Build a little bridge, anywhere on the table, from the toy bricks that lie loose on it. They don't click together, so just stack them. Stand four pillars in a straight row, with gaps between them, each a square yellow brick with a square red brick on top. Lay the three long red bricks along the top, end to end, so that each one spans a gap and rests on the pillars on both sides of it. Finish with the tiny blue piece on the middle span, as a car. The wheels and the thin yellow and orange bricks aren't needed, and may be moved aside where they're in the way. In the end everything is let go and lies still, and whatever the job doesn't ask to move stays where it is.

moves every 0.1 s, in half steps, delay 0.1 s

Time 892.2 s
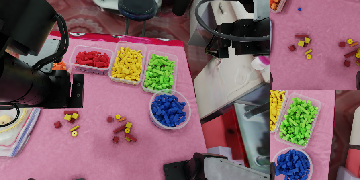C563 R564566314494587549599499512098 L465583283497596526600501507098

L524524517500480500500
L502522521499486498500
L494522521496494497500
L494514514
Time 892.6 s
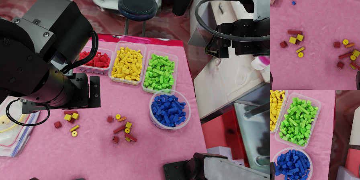C563 R564566314494587549599499512098 L470587283495597523599502514098

L498506510
L503502505
L503500505
L503500505
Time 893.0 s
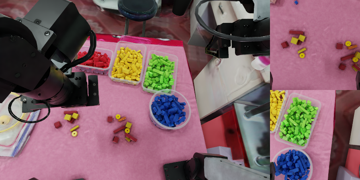C563 R564566314494587549599499512098 L468588284494597522599503515098

L503500505
L503500505
L503500505
L503500505
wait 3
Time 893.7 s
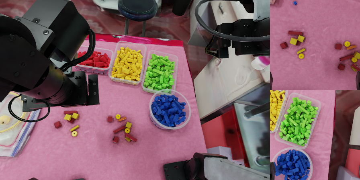C563 R564566314494587549599499512098 L469588285495597522599502515098

L487518500500508500460
L474536497498514501460
L455582495487528504460
L445612498478538504476
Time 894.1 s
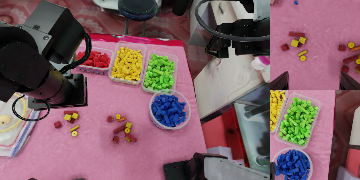C563 R564566314494587549599499512098 L466594286495598521599502513053

L439630494473548504489
L443630492470554503500
L454608492476552501500
L464586491480548501500
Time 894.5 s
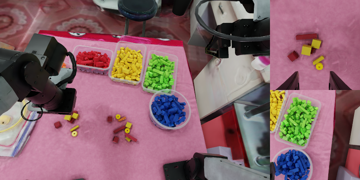C563 R564566314494587549599499512098 L454615286496600508600504496036

L480558492488534497500
L494540492489522496500
L502526495493512495500
L503522496493508495500
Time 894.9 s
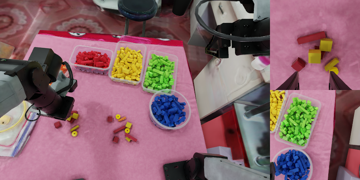C563 R564566314494587549599499512098 L450625285497600501598503480036

L503514496496504495500
L503508496
L505502496
L504502498
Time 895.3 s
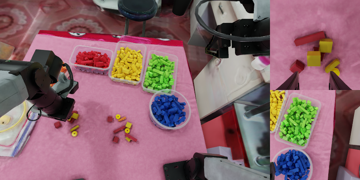C563 R564566314494587549599499512098 L450628285499600499598501478036

hold
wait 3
L502512499
L501524502
L498534501
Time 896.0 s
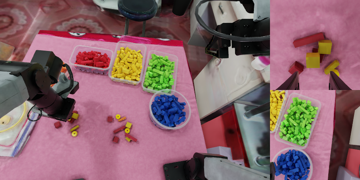C563 R564566314494587549599499512098 L451629285499600499598500478036

L498538496
L498532496
L500526496
L499518498
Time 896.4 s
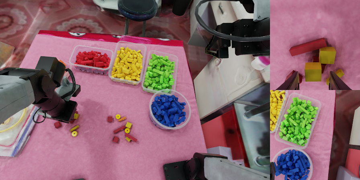C563 R564566314494587549599499512098 L451634285500600499598500478036

L498512496
L499506498
hold
hold
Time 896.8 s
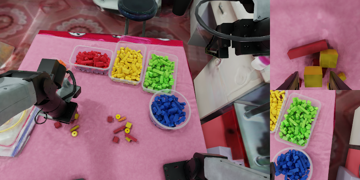C563 R564566314494587549599499512098 L450636285500600499598500478036

hold
L501498502500500500476
L500494504502500499476
L501476515509500500489
L501458529513500500495
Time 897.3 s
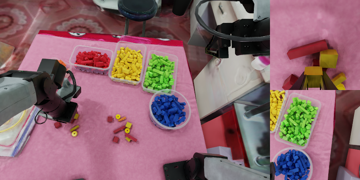C563 R564566314494587549599499512098 L450636285500600499598500478017

L500446527513500500495
L500434527515500499495
L537442540511490499505
L574452555505482497500
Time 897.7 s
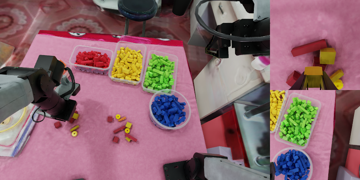C563 R564566314494587549599499512098 L451632286500600500598500478017

L610468580503468496500
L624484591502454495500
L612488588505450497500
L593486581506450499500
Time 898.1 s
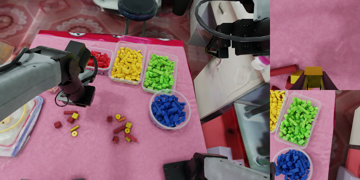C563 R564566314494587549599499512098 L467630298501600501599499488017

L558492563509462500500
L534498550511474499500
L497516517501486502500
L478530500494492501500
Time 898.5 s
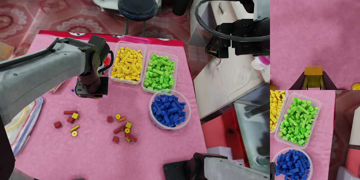C563 R564566314494587549599499512098 L475632305501600501600499504018

L479522494494496501500
L483516493495498503500
L496504497
hold
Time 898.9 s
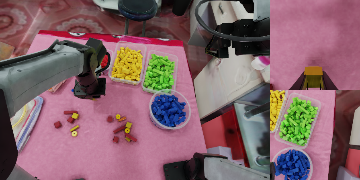C563 R564566314494587549599499512098 L473635305501600499600499507018

hold
L499508498
L497516499
L496524497
L496526497496500502500
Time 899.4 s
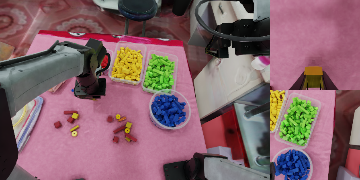C563 R564566314494587549599499512098 L473636305501600499600499506018

L496522497
L497520499
L496514497
L496510497
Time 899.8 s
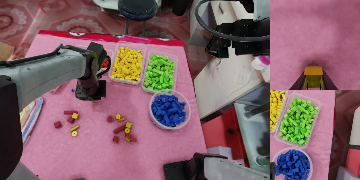C563 R564566314494587549599499512098 L473639305500600498600500506018

L497506499
L497504499
hold
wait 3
L499496503500500500519
